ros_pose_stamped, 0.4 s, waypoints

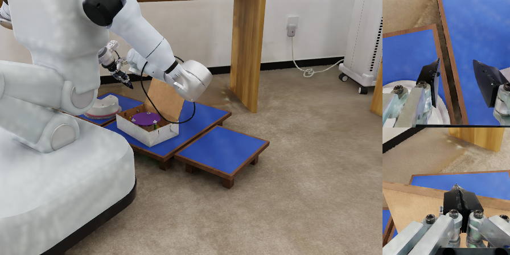R 519 -37 357, 87 16 -47, 8 -98 -18, 0. L 496 213 241, 57 -12 -81, -20 -98 0, 40. Camera -823 -1100 959, 73 51 -46, 58 -82 0
right_pose: {position: {x: 0.5192, y: -0.0366, z: 0.3566}, orientation: {x: -0.858, y: 0.011, z: -0.504, w: 0.097}}
right_gripper: {position: 0.0000}
left_pose: {position: {x: 0.4965, y: 0.2129, z: 0.2408}, orientation: {x: 0.947, y: -0.097, z: 0.304, w: 0.032}}
left_gripper: {position: 0.0396}

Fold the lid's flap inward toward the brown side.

right_pose: {position: {x: 0.5036, y: -0.0330, z: 0.3359}, orientation: {x: -0.865, y: 0.005, z: -0.492, w: 0.101}}
left_pose: {position: {x: 0.4970, y: 0.2133, z: 0.2407}, orientation: {x: 0.946, y: -0.096, z: 0.308, w: 0.032}}
